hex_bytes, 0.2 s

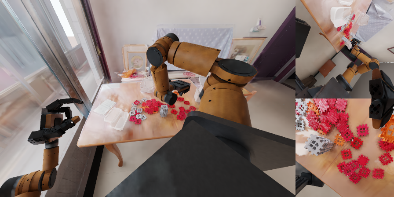R 265 569 710, -7 100 5, -100 -7 -3, 52, tips -93 -72 150, -112 -134 150, -79 -142 149, -38 -90 42, -19 -109 35. L -334 357 302, 97 -2 26, -26 -10 96, 69, tips -93 70 152, -117 143 154, -92 160 151, -37 91 42, -18 109 35. Base. Head -38 42. Camera 686, 0 66 75, 100 0 0

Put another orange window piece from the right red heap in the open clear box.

7FA8057FC800800800A968008008008008008008008008008008008008008008008008008008008008008CA800800800800800800800800800800800800800800800800800800800800
